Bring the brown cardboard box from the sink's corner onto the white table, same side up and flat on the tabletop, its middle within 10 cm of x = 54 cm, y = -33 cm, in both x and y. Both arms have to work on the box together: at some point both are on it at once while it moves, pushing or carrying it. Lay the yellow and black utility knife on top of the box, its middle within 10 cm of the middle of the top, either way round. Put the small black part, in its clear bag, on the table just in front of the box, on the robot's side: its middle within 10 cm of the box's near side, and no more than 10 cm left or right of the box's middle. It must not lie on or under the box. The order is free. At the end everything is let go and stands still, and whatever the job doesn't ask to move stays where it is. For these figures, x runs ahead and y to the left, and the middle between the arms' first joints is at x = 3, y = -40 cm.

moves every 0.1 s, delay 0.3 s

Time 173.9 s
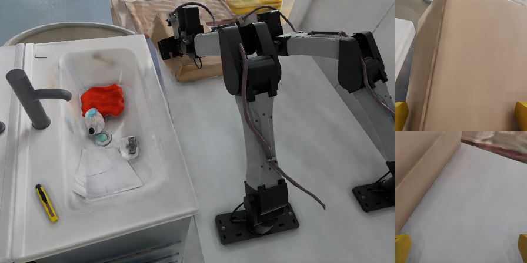C553 R548660470444555562574499568094 L499647448477557579591484538094

R527471479504500502500 L540500484500505497500
R524471482504500502500 L537500484500504497500
R526472482504500502500 L539500483499504497500
R529471480505500502500 L541500481499504497500
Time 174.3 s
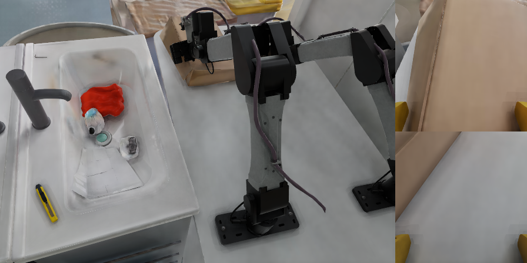C553 R558664462447559562576500565094 L509647444480557580593485534094

R525471482504499502500 L537499484499504497500
R526471482504499502500 L539499483500504497500
R525471482505499503500 L538499483500504497500
R521471484505499503500 L534499484500503497500
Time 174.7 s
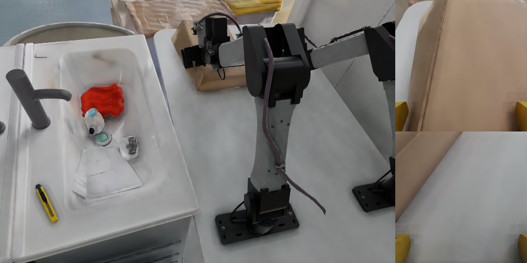C553 R568664455450559563578499562094 L519647439483558580594486530094

R518470487505499503500 L532499486500503497500
R515470488505498504500 L529499487500503496500
R514470489505498504500 L528499488500503496500
R511470491505498504500 L525499489500503496500
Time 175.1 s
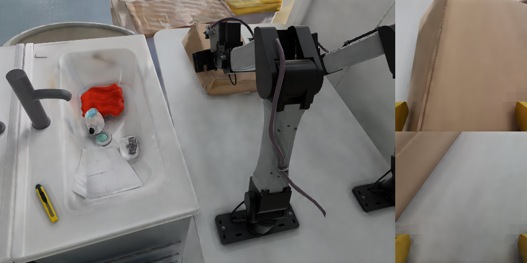C553 R578664450453560564580499560094 L528647435485558580595486528094

R508470493505497504500 L522498490500503496500
R506470494506497504500 L520498491500502496500
R505470495506497504500 L519498492501502497500
R505470496506497504500 L519498492501502497500
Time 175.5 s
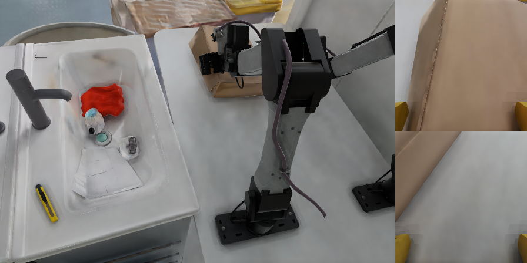C553 R583664446455561565581498558094 L533647432486558580595486526094

R504470496506497505500 L519498492500503496500
R504470496506497505500 L519498492500503496500
R502470497506496505500 L517498494500503496500
R500470499505496504500 L514498495500502496500
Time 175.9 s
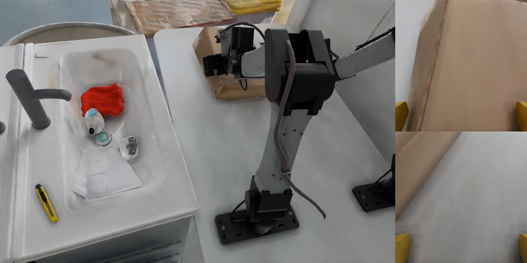C553 R586664444455561566582498557094 L536647431487558580596486526094

R497470500505496504500 L512498496500502496500
R497469501506496505500 L512498496500502496500
R497469501506496505500 L512498496500502496500
R497470501506496505500 L512498496500502496500
